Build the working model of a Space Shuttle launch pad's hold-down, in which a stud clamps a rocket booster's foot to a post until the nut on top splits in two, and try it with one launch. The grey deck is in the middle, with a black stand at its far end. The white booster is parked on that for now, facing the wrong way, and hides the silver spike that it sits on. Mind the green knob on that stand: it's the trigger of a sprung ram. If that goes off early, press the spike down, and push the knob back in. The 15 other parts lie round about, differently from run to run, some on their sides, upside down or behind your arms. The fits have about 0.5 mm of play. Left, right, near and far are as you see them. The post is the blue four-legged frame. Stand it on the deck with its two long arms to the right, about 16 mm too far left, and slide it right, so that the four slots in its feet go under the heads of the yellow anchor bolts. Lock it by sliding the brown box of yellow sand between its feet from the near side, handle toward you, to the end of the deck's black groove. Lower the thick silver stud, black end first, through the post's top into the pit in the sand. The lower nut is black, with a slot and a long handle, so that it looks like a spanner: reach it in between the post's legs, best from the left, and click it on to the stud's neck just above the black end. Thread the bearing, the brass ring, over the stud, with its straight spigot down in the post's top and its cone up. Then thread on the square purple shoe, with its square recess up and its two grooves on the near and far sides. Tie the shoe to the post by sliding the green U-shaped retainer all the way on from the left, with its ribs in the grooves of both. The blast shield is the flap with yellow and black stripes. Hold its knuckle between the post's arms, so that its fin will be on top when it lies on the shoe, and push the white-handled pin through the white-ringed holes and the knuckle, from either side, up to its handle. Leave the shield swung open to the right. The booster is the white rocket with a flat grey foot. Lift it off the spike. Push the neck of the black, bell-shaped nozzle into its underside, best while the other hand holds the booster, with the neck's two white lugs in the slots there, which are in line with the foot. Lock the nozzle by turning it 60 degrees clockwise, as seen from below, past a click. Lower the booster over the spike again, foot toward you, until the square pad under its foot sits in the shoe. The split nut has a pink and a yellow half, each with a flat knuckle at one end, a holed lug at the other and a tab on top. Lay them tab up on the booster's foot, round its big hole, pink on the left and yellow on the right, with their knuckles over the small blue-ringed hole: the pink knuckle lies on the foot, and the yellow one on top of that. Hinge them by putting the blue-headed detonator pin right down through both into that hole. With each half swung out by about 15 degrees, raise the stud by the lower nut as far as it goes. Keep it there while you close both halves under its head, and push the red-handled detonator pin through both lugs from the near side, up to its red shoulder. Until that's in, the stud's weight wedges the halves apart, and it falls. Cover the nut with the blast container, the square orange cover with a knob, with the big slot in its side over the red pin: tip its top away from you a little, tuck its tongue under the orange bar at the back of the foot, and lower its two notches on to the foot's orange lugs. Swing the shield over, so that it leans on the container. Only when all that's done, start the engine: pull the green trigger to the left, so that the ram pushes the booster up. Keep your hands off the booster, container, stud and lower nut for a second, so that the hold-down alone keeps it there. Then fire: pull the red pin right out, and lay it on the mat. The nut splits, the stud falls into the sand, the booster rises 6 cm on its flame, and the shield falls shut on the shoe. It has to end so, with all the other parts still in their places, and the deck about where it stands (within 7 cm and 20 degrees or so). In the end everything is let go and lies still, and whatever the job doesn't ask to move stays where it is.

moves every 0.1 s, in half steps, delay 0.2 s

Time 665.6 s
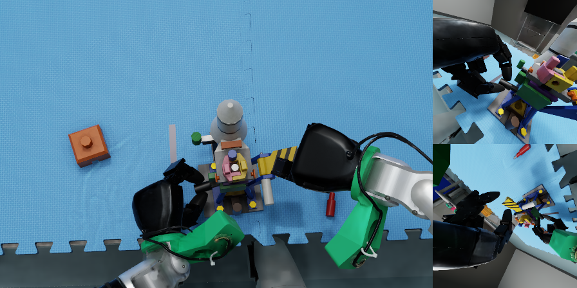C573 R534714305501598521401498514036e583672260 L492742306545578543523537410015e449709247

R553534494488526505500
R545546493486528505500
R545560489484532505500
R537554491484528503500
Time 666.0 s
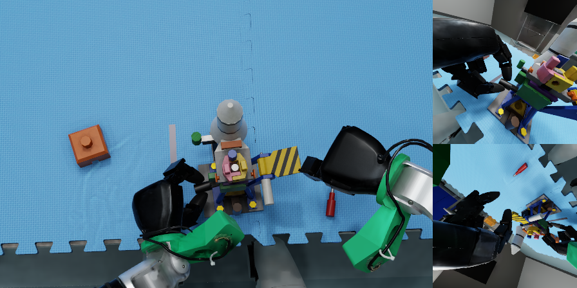C573 R543719304501599514404497529036e585671256 L492742306545578543523537410015e449709247

R529560492486528503500
R519570491486528503500
R521572490486528501500
R513564491488524501500
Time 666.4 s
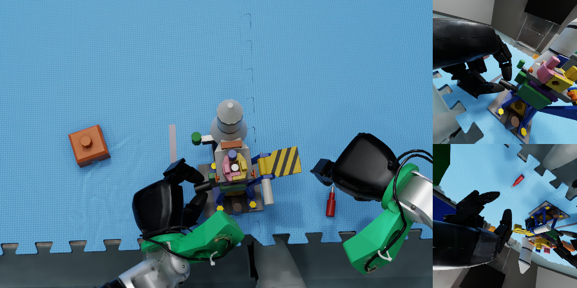C573 R548728303500600506410497544035e586674255 L492742306545578543523537410015e449709247

R505558490490518501500
R501552492490516499500
R503544492492512497500
R505538490494508498500
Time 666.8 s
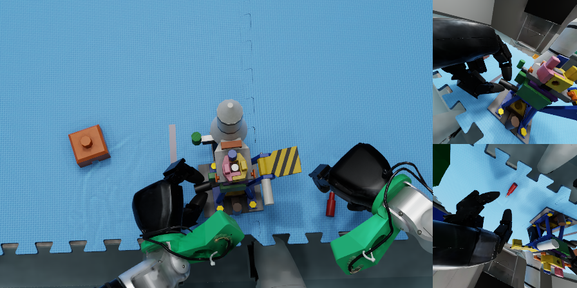C573 R548738302497600500416498555035e584680255 L492742306545578543523537410015e449709247

R509534489494504496500
R509530491
R509528491
R507528490
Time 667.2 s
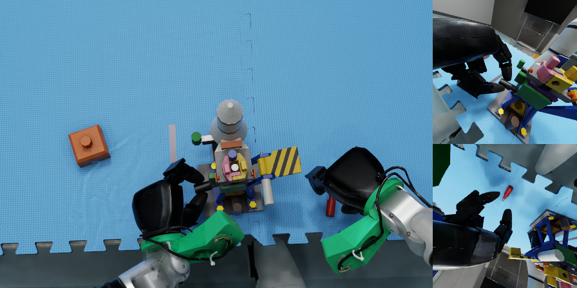C573 R547743303497600498419499559035e583684256 L492742306545578543523537410015e449709247

R507528488496502498500
R505526488
R507518488
R509514491
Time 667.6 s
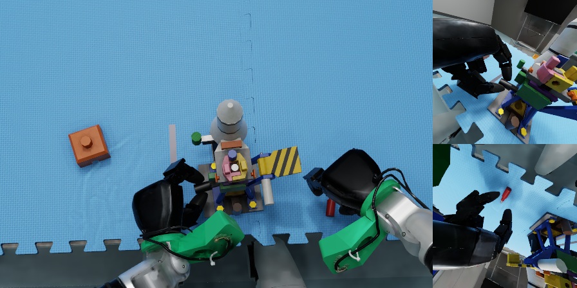C573 R547746303497600498419499559035e582686257 L492742306545578543523537410015e449709247

R509510489
R509510489
R507510488
R507510488
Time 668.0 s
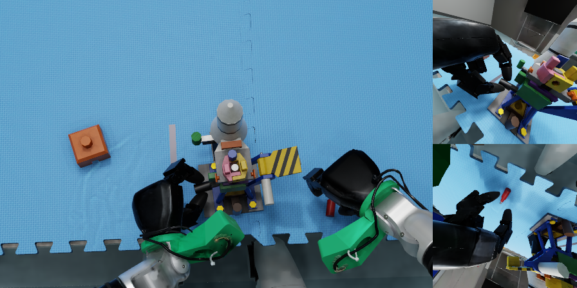C573 R547747303497600498420499560035e582687257 L492742306545578543523537410015e449709247

R507510488
R507510488
R507510488
R505506492
R504504494
R502502496
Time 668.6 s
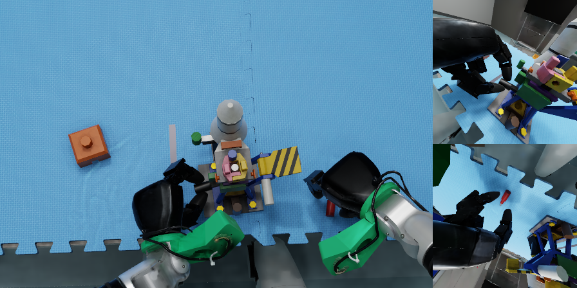C573 R547748302498600497420500559035e582687257 L492742306545578543523537410015e449709247

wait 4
R504512500500496498500
R504520502500494498500
R506522504498494498500
R502518506498494500500
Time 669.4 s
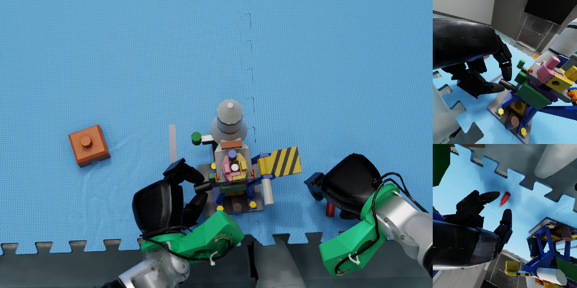C573 R548749301499600496419501559035e582687257 L492742306545578543523537410015e449709247

R502514506500494500500
R502514504
R500514504
R498512504
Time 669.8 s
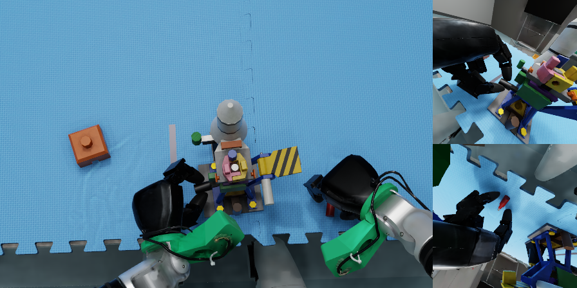C573 R548753301499600495417502556035e580689258 L492742306545578543523537410015e449709247

R498506504
R500502504
hold
hold
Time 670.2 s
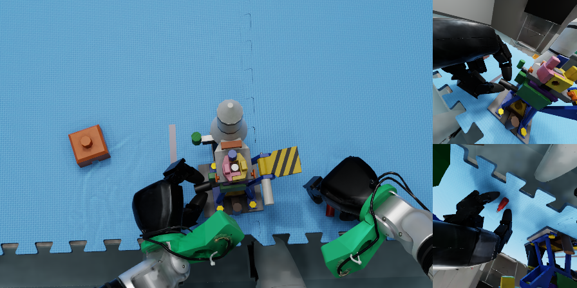C573 R548755301499600495417502555035e579690258 L492742306545578543523537410015e449709247

hold
hold
hold
hold
R498498502
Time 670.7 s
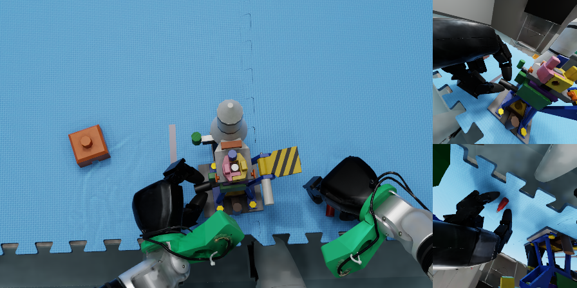C573 R548755301499600495416502555035e579690259 L492742306545578543523537410015e449709247

R496498504
R496498504
R498500502
R498500502
hold
R498500502502500502467
R498498502502500502467
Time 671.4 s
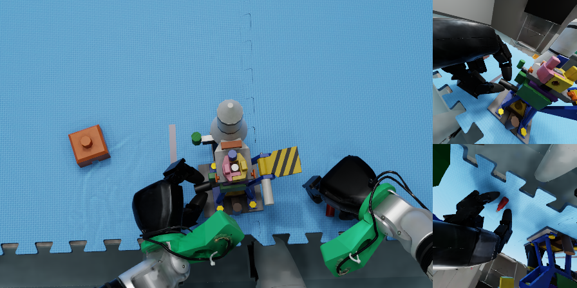C573 R548755302500600495416502555035e579691259 L492742306545578543523537410015e449709247

R498500498500500502476
R496500496498498502490
R498500496498500502490
R498500496500500502490
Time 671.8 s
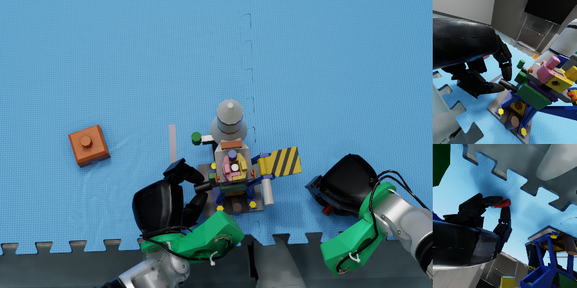C573 R548755302500600496417502555014e579691259 L492742306545578543523537410015e449709247

hold
hold
hold
hold
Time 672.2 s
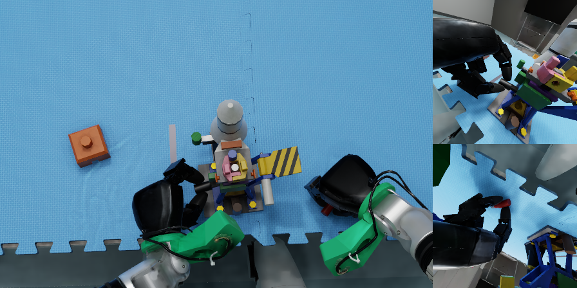C573 R548755302499600497417501555014e579691259 L492742306545578543523537410015e449709247

hold
R500470500
R500440500
R494448500
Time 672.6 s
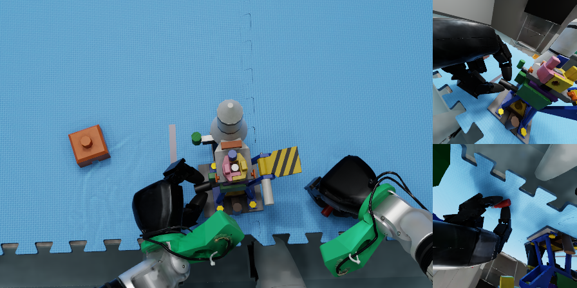C573 R548754302499600496416501555014e579690259 L492742306545578543523537410015e449709247

R486472501
R492492501
R500496504
R500496504
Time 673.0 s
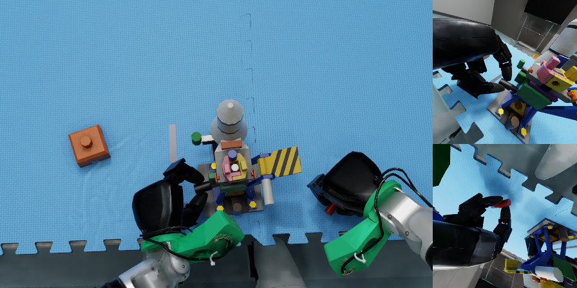C573 R548748301499600496416501554014e582686257 L492742306545578543523537410015e449709247

R500496504
R500496504
R500496504
R500496504
R500496504
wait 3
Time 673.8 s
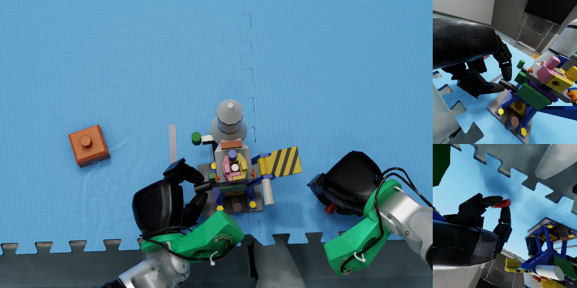C573 R548748302499600496416501555014e582686257 L492742306545578543523537410015e449709247

R489478481502490504490
R479458460501482508490
R460440447503472514490
R446434446504464520490
R443436456504462522490
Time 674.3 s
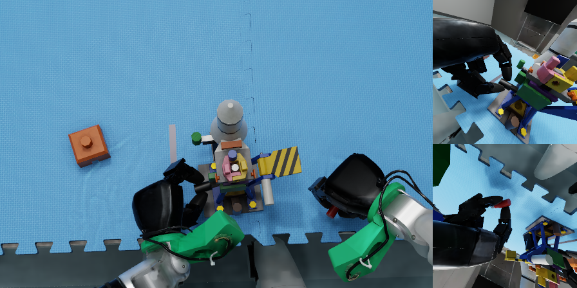C573 R547743298497600497413499550014e584683255 L492742306545578543523537410015e449709247

R445440462502462522490
R444444472502462522490
R445444480504462522490
R447450490504462522490
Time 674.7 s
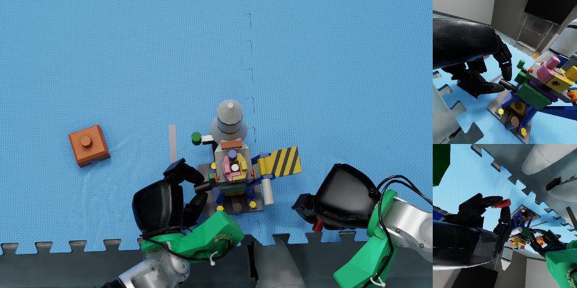C573 R538731291486599498405487530014e586677254 L492742306545578543523537410015e449709247

R446454494502462522490
R449460506502462520490
R451462512502462520490
R458474521501468518490
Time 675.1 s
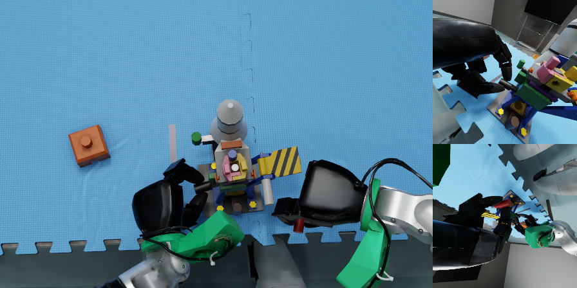C573 R528722290474596497404474506014e584677258 L492742306545578543523537410015e449709247

R472486526501476512490
R482492527501482508490
R487496519500486506490
R487506509498492504490
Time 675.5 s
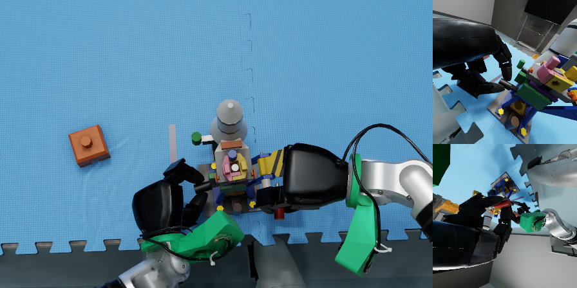C573 R520717294464593494408464488014e578680266 L492742306545578543523537410015e449709247

R486510503
R486510501
R484510501500498502491
R484510503
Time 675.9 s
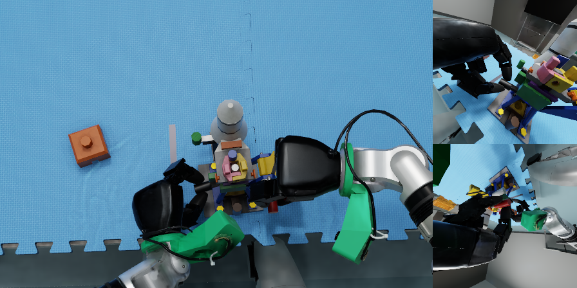C573 R518717296463592492409462483014e574682269 L492742306545578543523537410015e449709247

R484510503
R490506501
R494502500
R496500500
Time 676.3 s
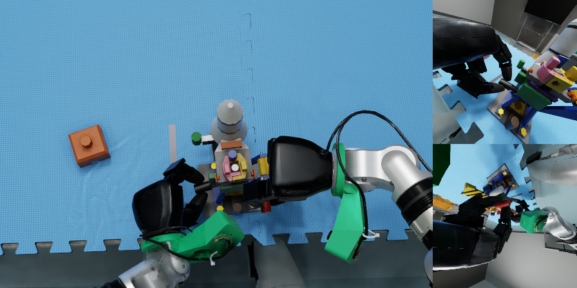C573 R516719297462592492409461483014e573683270 L492742306545578543523537410015e449709247

R496500500
hold
hold
R496500498
R496500498
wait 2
R484508497
R474516494498496500491
R478514494
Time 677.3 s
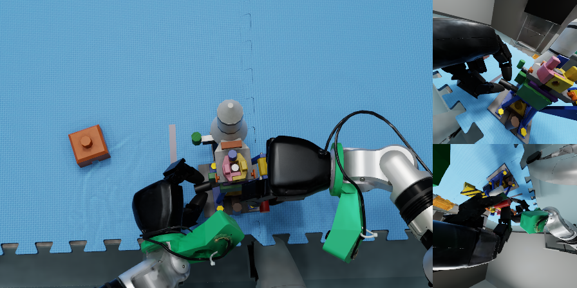C573 R515719297462592492409461483014e572684271 L492742306545578543523537410015e449709247

R484516495
R484514499
R482514497
R484514495
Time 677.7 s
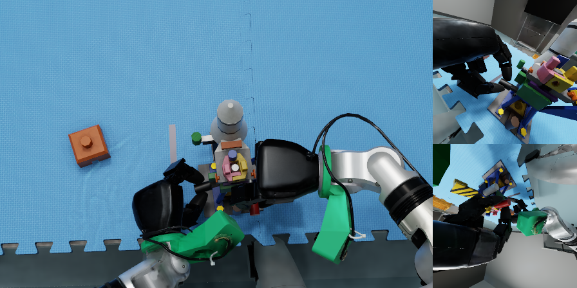C573 R511721296462592491410461482014e570685272 L492742306545578543523537410015e449709247

R488514495
R488514493
R488514493
R486512495
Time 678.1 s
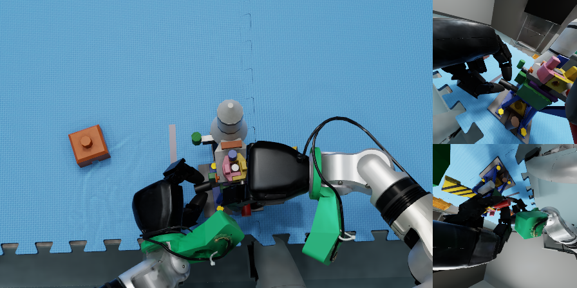C573 R509723296462592491410461482014e569687272 L492742306545578543523537410015e449709247

R492508495
R498508496
R500506498
R500504498
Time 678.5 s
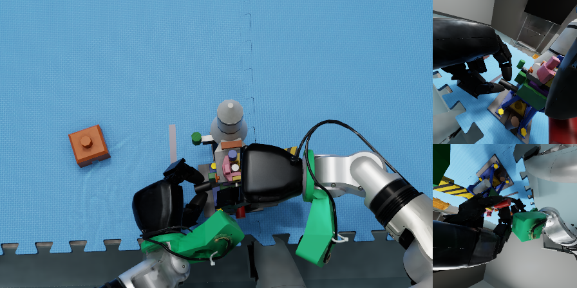C573 R507724295462592491410461482014e568688272 L492742306545578543523537410015e449709247

R500504498
R498502496
R498502496
R498502496
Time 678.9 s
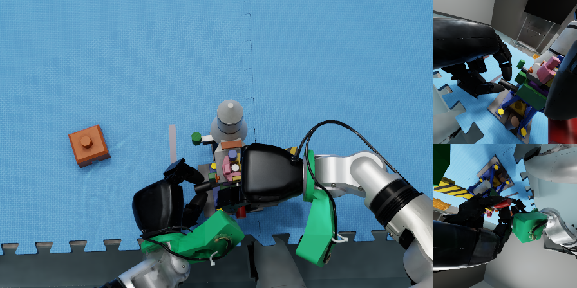C573 R507724295463592491409462482014e568688272 L492742306545578543523537410015e449709247

R498502496
R498502496
R498502496
R498502496
R500502496
R500504498
R500506498
R500506498
R500504498
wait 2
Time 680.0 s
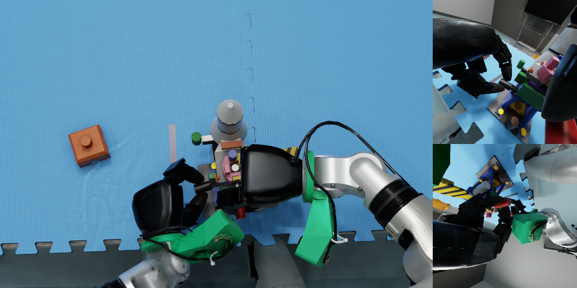C573 R507725295463592491409462482014e568688272 L492742306545578543523537410015e449709247

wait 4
R500502502
R502500504
R502500506
R499498508
R499498510
